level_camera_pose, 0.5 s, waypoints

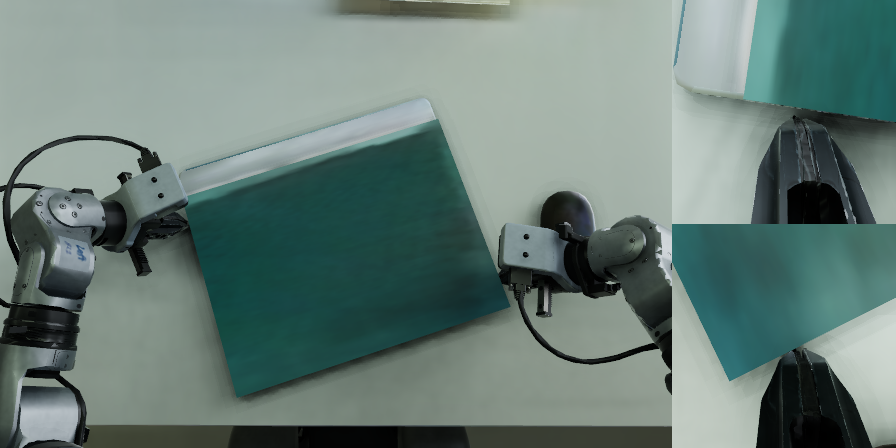R 204 689 82, -51 86 -5, 15 14 98, 0. L -197 690 148, 48 86 17, 44 -7 -89, 0. Camera 702, 0 98 21, 100 0 0
R551672270449586495515514598000 L451673287548586517544493411000

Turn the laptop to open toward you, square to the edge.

R551672270449586496515513598000 L451672284549586515540493409001
